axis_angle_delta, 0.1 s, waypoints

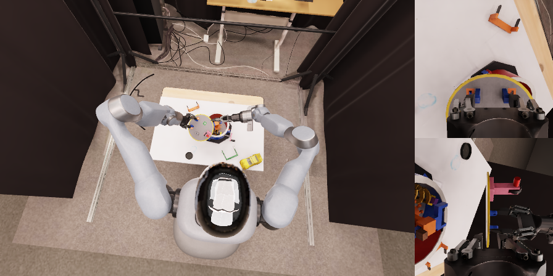R 512 43 211, -6 93 -36, -34 32 88, 25. L 496 165 175, 26 -42 -87, 74 -49 46, 56. Camera -1 42 1400, 31 2 -95, 10 -99 1

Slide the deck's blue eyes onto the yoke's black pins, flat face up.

right position: 0.2 1.3 -0.7; rotation: 0.29 0.68 -0.68 1.5; gripper: 2.6
left position: -0.1 -0.2 0.1; rotation: -0.61 0.78 0.12 0.8; gripper: 4.3
